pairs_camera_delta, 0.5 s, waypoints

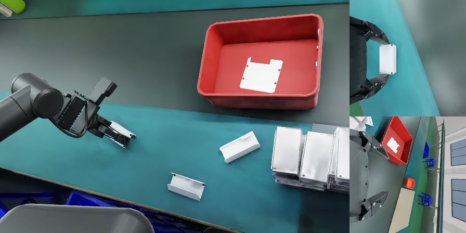R 424 -115 595, 15 -55 82, 91 -26 -33, 108. L -173 61 1049, 41 32 85, 75 41 -52, 98. Camera 854, -41 -32 -85

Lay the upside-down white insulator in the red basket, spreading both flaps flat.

L: position x=+5 y=-9 z=-2 rotation rx=+5.3 ry=+2.6 rz=-3.4 grip=-13
